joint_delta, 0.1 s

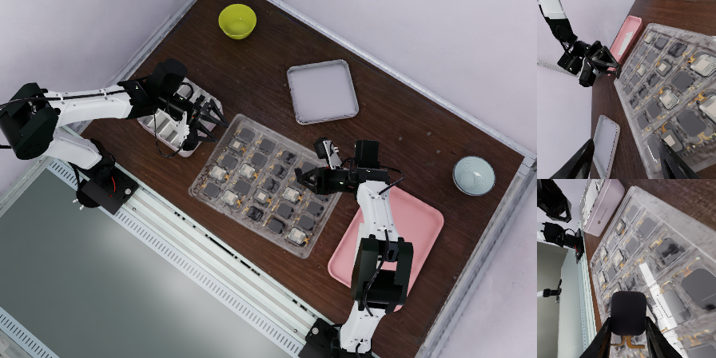R joints 30 119 83 -39 -55 -10, 298 -71 87, -29 78 -56, 61 -30 -74, 33. L joints -18 77 36 0 54 95, 257 174 147, 16 -91 -39, -56 24 -79, 64. Camera -17 -179 1175, 23 16 -96, 58 -81 0

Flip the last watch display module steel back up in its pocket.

R512436407717412729490 L457568485721538472501
